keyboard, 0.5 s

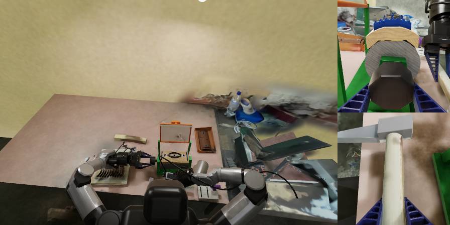R 22 1031 363, -64 77 5, 8 0 100, 29. L -87 971 498, 100 0 -2, -2 -10 -100, 54. Camera 1077, 2 71 70, 100 -3 0

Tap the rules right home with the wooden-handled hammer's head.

R> r38 w4 k4 e6 j3 x16 L> x25
